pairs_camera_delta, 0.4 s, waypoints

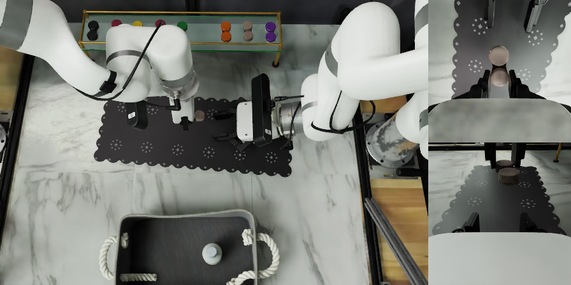R 9 -40 1014, -94 10 33, 2 -94 34, 52. L -71 -67 961, -1 34 94, 10 94 -34, 26. Camera 978, -1 -34 -94

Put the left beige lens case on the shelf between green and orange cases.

R: position x=+72 y=-18 z=-55 rotation rx=+0.0 ry=+0.4 rz=-0.1 grip=+1 | L: position x=+17 y=-105 z=-23 rotation rx=+0.2 ry=-9.7 rz=-28.5 grip=-6
